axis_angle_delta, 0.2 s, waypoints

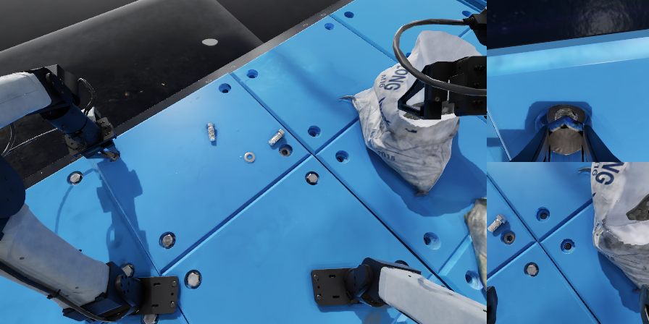R 272 -295 300, 46 2 -89, 0 -100 -2, 98. L 345 358 18, -1 -1 -100, 50 -87 0, 24. Camera 67 13 566, 40 -3 -92, -4 -100 2

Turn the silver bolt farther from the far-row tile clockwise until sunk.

right position: 0.0 0.0 0.0; gripper: 9.8
left position: 0.0 0.0 0.0; rotation: -0.08 0.18 -0.98 0.2; gripper: 4.8
